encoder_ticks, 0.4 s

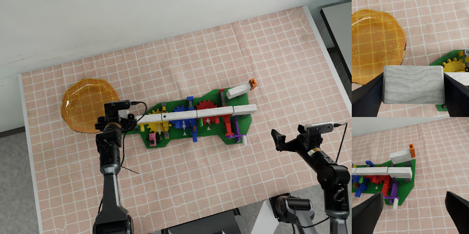R joints -17 49 -46 20 47 -17, 253 -317 258, 72 3 -69, -8 -99 -13, 91. L joints -5 106 -86 -6 40 7, 481 227 161, 51 -10 -85, -18 -98 0, 76. Camera 167 97 1180, 25 -7 -97, -27 -96 0
1852,2608,1528,2277,2581,1850,91,1990,3256,1073,1978,2507,2129,76

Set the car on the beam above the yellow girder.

1852,2608,1528,2277,2581,1850,90,1992,3261,1076,1976,2505,2133,35
